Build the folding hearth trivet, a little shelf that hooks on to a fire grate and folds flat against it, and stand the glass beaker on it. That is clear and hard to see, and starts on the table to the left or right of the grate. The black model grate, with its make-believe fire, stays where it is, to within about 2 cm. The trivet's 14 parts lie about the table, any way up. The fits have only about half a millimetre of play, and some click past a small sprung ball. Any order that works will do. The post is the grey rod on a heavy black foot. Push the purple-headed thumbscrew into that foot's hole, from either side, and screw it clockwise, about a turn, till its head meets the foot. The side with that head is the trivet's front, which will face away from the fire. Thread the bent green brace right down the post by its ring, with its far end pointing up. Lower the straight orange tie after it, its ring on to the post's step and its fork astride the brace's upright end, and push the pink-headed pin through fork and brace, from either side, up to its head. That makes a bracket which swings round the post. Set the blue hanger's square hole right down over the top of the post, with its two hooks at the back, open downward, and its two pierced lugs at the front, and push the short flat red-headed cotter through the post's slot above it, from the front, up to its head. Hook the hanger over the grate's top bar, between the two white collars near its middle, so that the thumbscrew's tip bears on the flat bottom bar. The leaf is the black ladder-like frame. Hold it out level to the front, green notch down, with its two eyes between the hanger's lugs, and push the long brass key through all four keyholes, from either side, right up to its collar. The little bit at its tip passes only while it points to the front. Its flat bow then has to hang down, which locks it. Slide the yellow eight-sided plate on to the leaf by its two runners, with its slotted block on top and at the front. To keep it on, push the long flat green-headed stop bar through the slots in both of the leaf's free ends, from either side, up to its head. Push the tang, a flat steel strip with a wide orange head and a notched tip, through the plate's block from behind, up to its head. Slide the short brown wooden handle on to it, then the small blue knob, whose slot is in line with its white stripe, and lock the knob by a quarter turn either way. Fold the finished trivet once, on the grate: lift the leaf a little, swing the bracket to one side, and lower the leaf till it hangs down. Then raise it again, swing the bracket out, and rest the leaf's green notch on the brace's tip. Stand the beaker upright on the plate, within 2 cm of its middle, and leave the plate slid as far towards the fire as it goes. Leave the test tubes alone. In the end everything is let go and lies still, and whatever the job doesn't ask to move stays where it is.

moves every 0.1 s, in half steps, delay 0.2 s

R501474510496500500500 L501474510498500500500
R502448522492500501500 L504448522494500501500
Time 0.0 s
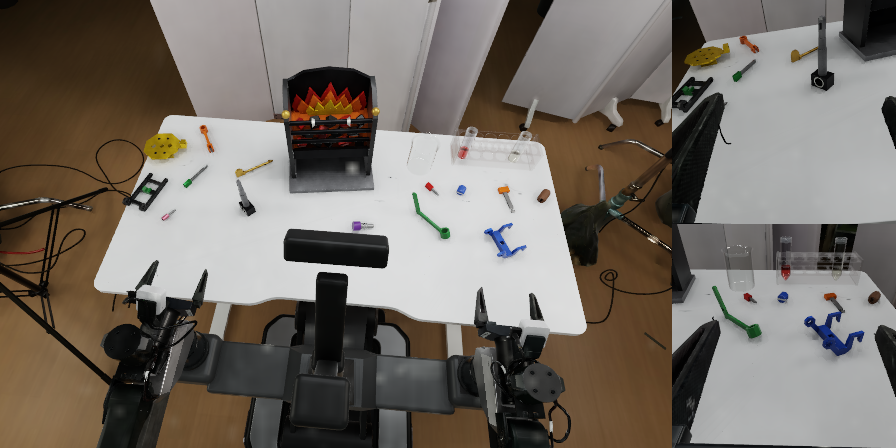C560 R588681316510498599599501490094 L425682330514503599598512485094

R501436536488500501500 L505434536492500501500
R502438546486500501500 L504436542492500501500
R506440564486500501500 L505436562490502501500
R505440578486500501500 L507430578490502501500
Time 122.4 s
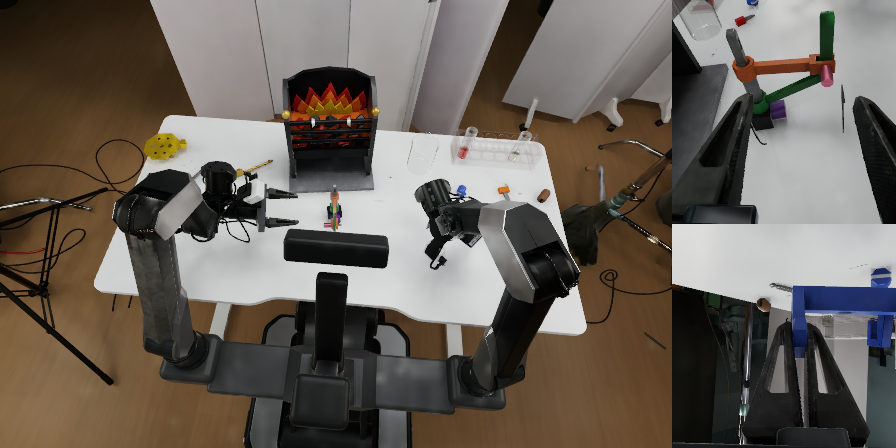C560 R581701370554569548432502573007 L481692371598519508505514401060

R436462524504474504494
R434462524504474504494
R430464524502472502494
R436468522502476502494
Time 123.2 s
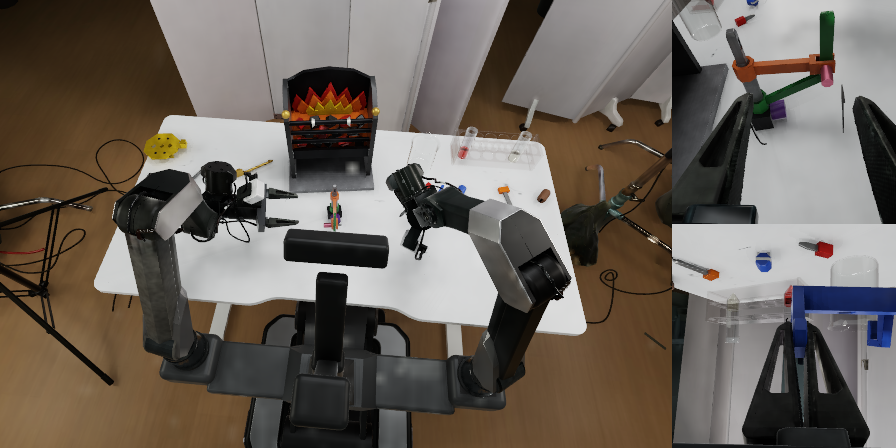C560 R557690377531571564410500543007 L481692371598519508505514401060

R429470516504472502494
R433472516504474502494
R433472514506476501494
R427470517508474501494
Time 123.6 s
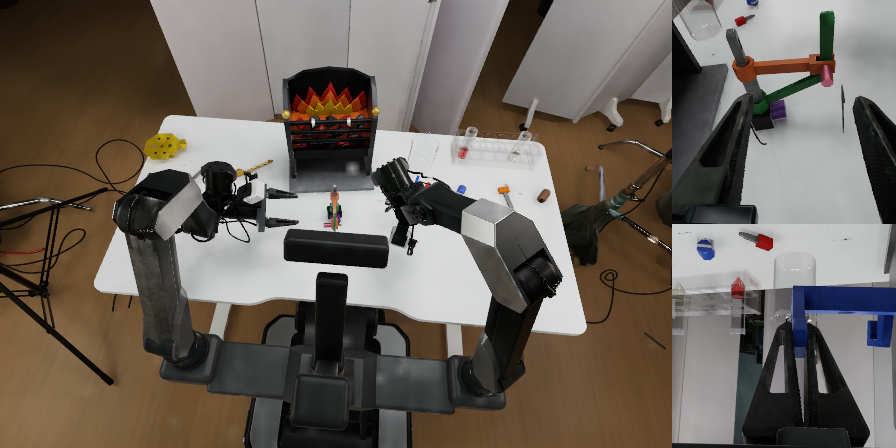C560 R546687379520570568404499528007 L481692371598519508505514401060

R431474514506474501494
R429474514506474501494
R425474515508474501494
R431476512508476503494
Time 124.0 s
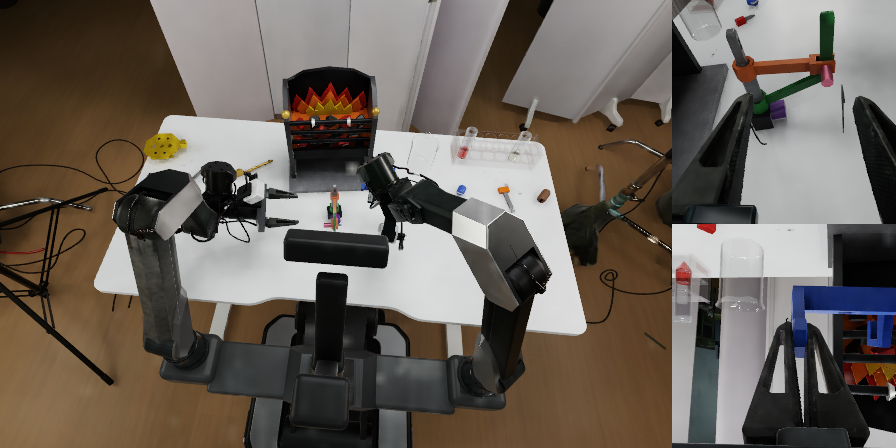C560 R532683381506569572400500508007 L481692371598519508505514401060

R439478509508478501494
R447478509508482501494
R449480509506484501494
R459484508506486501494
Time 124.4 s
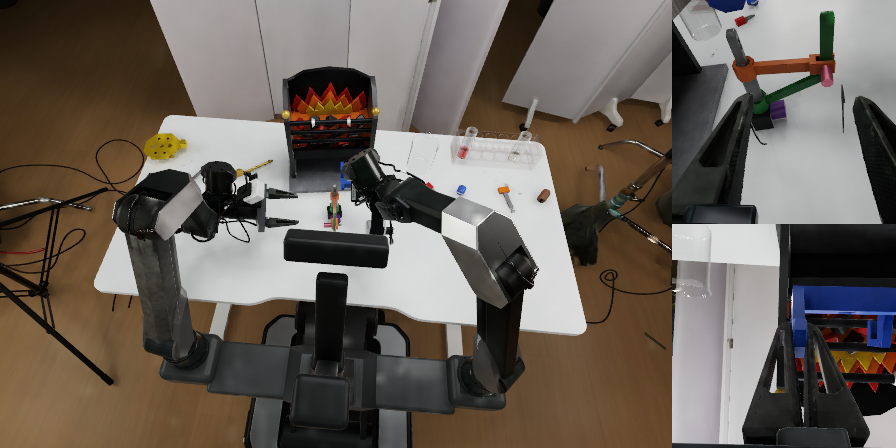C560 R521680383495566575400500494007 L481692371598519508505514401060

R466486507506490501494
R476494504504492502494
R480498504504494502494
R484502503504496502494
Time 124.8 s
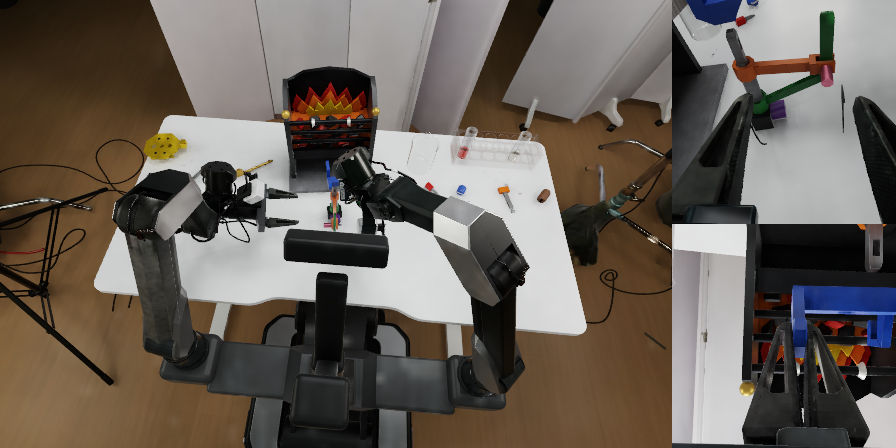C560 R516680383490565575401500487007 L481692371598519508505514401060

R486504501504496500494
R486508501502496500494
R486508501502496500494
R490502501
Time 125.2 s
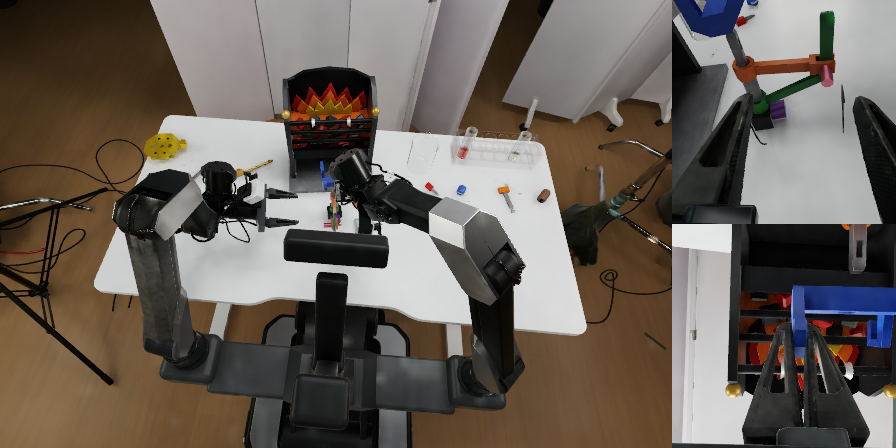C560 R513681384488564576401500484007 L481692371598519508505514401060

R496498500
R498494500
R496492500
R496492502
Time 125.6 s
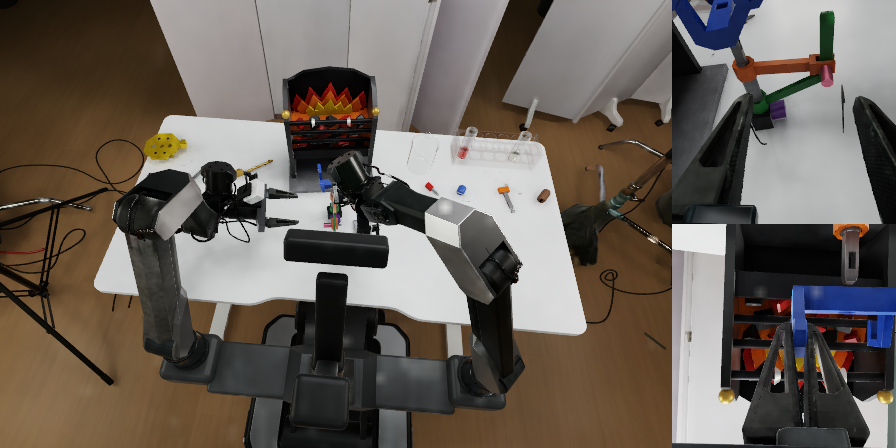C560 R512683384488565575401501483007 L481692371598519508505514401060

R498492502
R498492500
R498494500
R498496500
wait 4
R500504502502502502494
R500508502504504502494
R502512500
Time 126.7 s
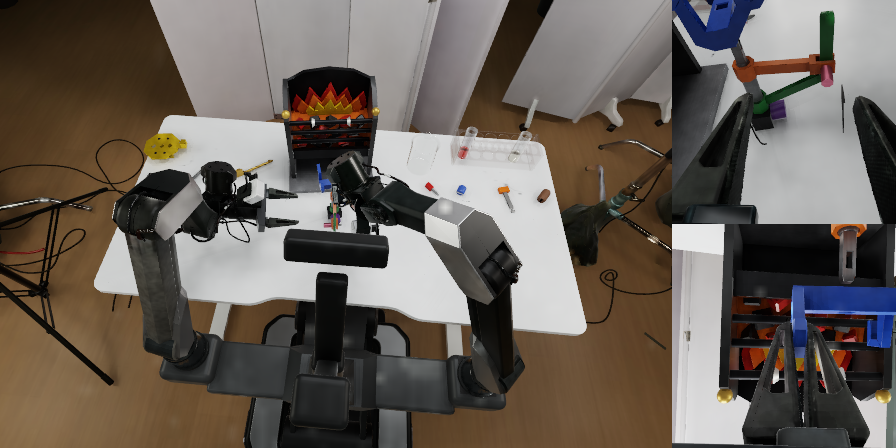C560 R512682384487563577401500484007 L481692371598519508505514401060

R502514498
R502512498
R504514498
R504516498
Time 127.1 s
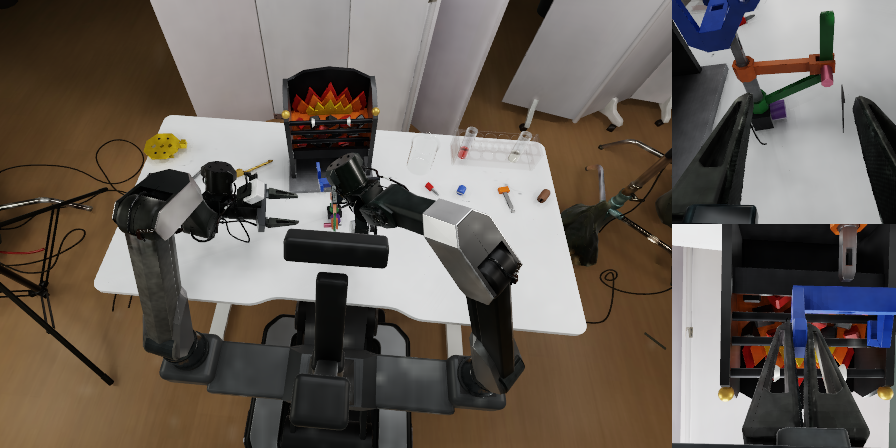C560 R512683384487562577401500484007 L481692371598519508505514401060

R504518498
R502514498
R504510498
R504510498
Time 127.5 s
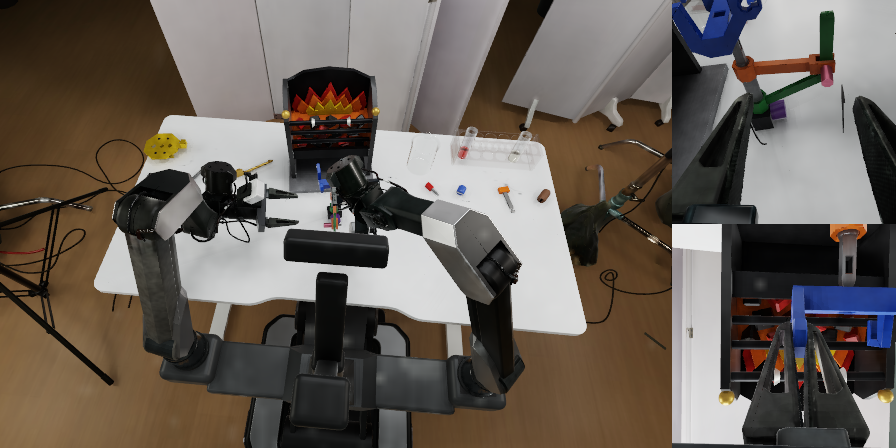C560 R512684384487561578401499484007 L481692371598519508505514401060

R504510498
R504510498
R504510496
R504508498
R502508498
R502508498
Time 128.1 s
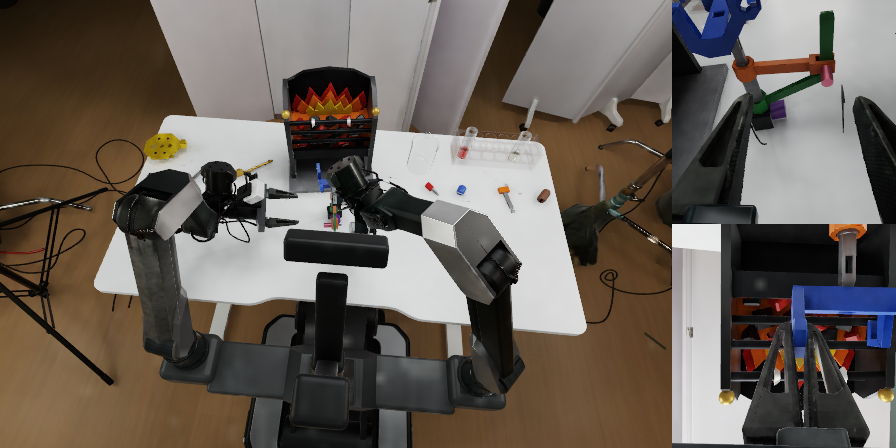C560 R512684384487561578401499485007 L481692371598519508505514401060

R502508498
R502508498
R502506498
R502506498
R502506498
R502506498
R502504500
R502504500
R502504500
R502504498
R502504498
R502504500
hold
hold
R500504498
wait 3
R502492498498498498494
R502482496496494498494
R500482496
R500486502
R499486506
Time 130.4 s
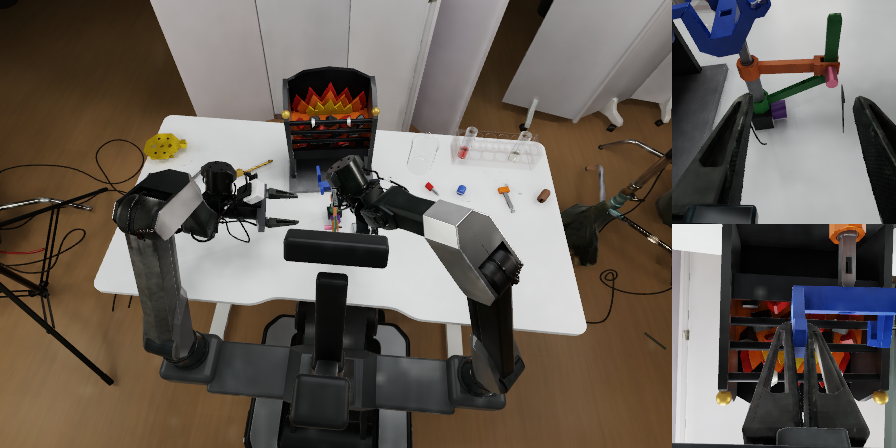C560 R512684383487564576402501482007 L481692371598519508505514401060

R499486506
R499486506
R499486506
R496488504
R498488504
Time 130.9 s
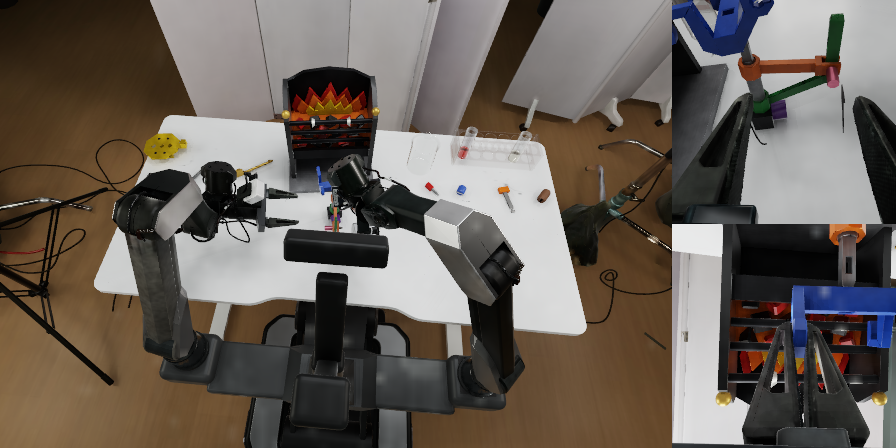C560 R512684383486564576402501482007 L481692371598519508505514401060

R496488504
R498490504
R496490504
R496490502
R496492502
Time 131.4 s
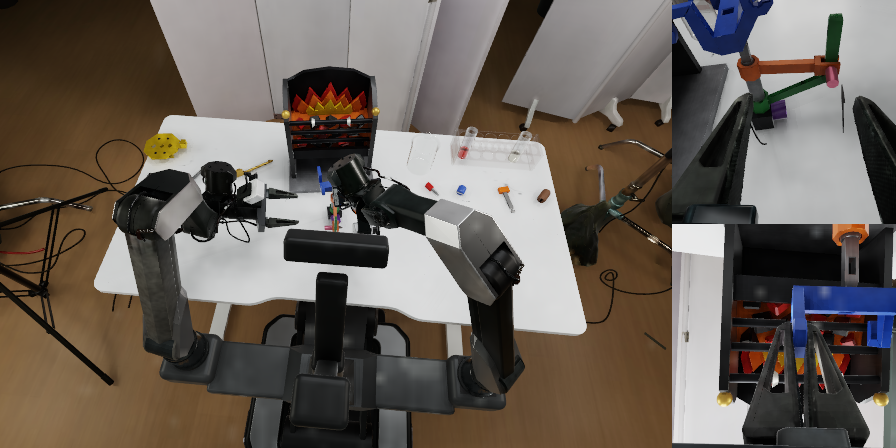C560 R512684383487564576402501482007 L481692371598519508505514401060

R496494500
R496492500
R498494500
R498496500
hold
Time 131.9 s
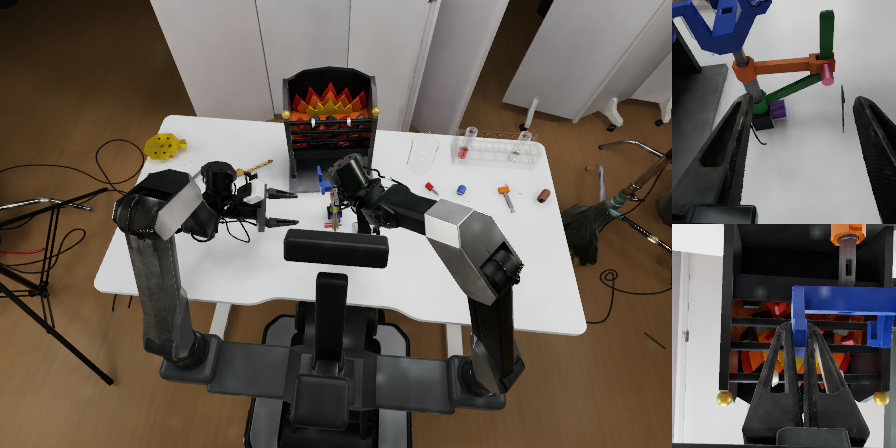C560 R512683383487564576402501482007 L481692371598519508505514401060

R498494504502502502494
R501492508
R501492508
R500496504
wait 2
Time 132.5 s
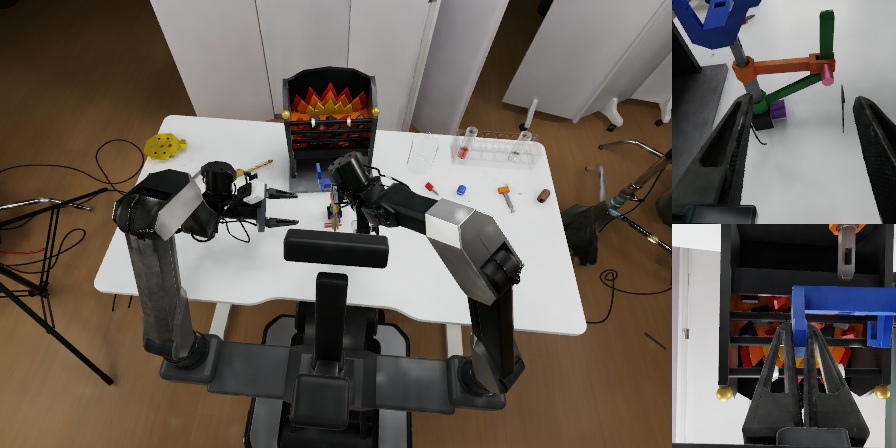C560 R512682384486563577402500482007 L481692371598519508505514401060

hold
R502508502
R502514500
R504516500500500498494
R504518498
R502514498
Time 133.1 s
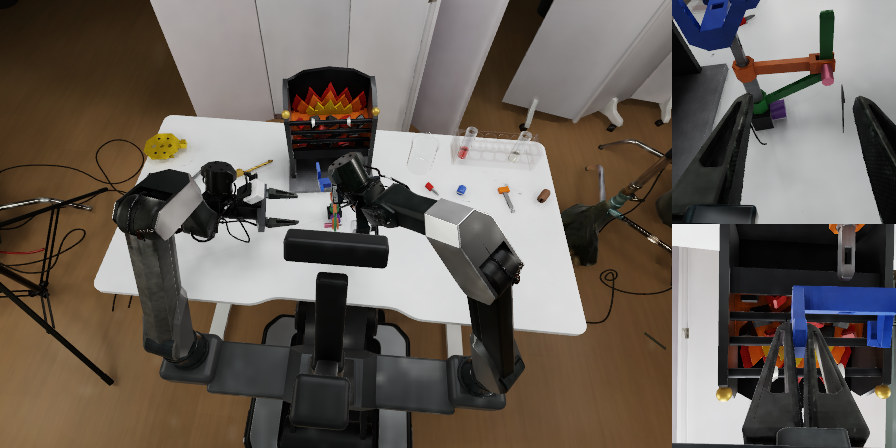C560 R512683384486563577402499482007 L481692371598519508505514401060

R502516498
R502518500
R502516500
R502510498
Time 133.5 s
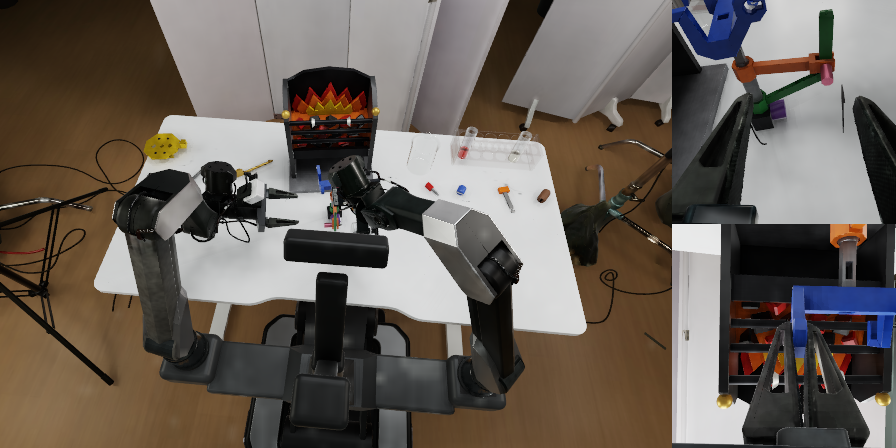C560 R512685384486562577402500482007 L481692371598519508505514401060

R502504498
R500502500
hold
hold
